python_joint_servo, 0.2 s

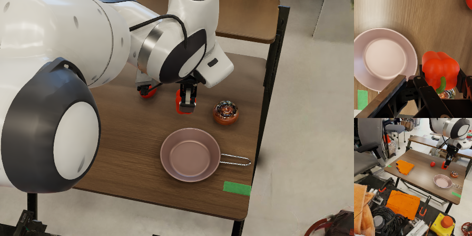R joints 9 45 -21 -96 23 138 57, 673 -105 102, 2 3 -100, 99 16 3, 42. Camera 98 -214 987, 51 12 -85, 22 -97 0
arm.servo_j([0.157, 0.786, -0.364, -1.670, 0.396, 2.412, 1.001])
arm.gripper.move(0.042)

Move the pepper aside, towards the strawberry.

arm.servo_j([0.151, 0.999, -0.365, -1.364, 0.371, 2.301, 1.088])
arm.gripper.move(0.002)
